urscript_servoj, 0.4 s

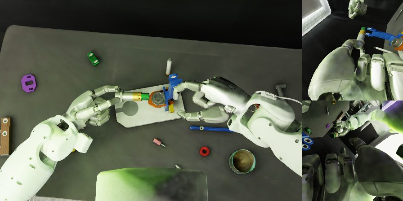R joints 69 -69 12 114 -64 1 15, 388 -69 296, -14 85 -51, -97 -21 -9, 29, tips -51 -71 199, -48 -108 198, -29 -73 101, -9 -77 96, 10 -85 87. L joints 16 -50 57 103 -24 7 -6, 433 94 220, 11 -96 27, 71 -12 -70, 23, tips -44 80 194, -44 112 194, -23 80 98, -2 81 92, 15 86 84. Camera 175 2 1053, 28 0 -96, 0 -100 0
servoj([1.1977, -1.2019, 0.2069, 1.9877, -1.1097, 0.0258, 0.2551]) # right
rq_move(175) # right
set_thumb([-0.051, -0.071, 0.199]) # right
set_index([-0.048, -0.108, 0.198]) # right
set_middle([-0.029, -0.073, 0.101]) # right
set_ring([-0.009, -0.077, 0.096]) # right
set_little([0.010, -0.085, 0.087]) # right
servoj([0.2789, -0.8701, 1.0011, 1.7943, -0.4118, 0.1283, -0.0987]) # left
rq_move(193) # left
set_thumb([-0.044, 0.080, 0.194]) # left
set_index([-0.044, 0.112, 0.194]) # left
set_middle([-0.023, 0.080, 0.098]) # left
set_ring([-0.002, 0.081, 0.092]) # left
set_little([0.015, 0.086, 0.084]) # left

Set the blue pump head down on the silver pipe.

servoj([1.2618, -1.2836, 0.2273, 2.0019, -1.1914, 0.1256, 0.2591]) # right
rq_move(170) # right
set_index([-0.048, -0.107, 0.197]) # right
servoj([0.6562, -0.8087, 0.8426, 1.7189, -0.7889, 0.1600, -0.3833]) # left
rq_move(255) # left
set_thumb([-0.044, 0.080, 0.195]) # left
